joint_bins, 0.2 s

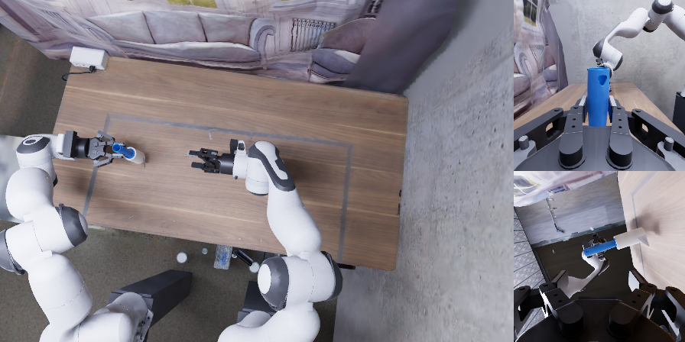R joints -27 44 39 -110 78 113 -85, 584 70 209, -1 100 0, -25 0 -97, 85. L joints 15 48 23 -91 -80 60 102, 580 329 214, 8 -100 1, -100 -8 -6, 28. Camera 348 -203 1426, 18 3 -98, 14 -99 0

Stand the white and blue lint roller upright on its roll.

125 122 131 120 131 128 106 255 129 136 128 133 127 128 132 0
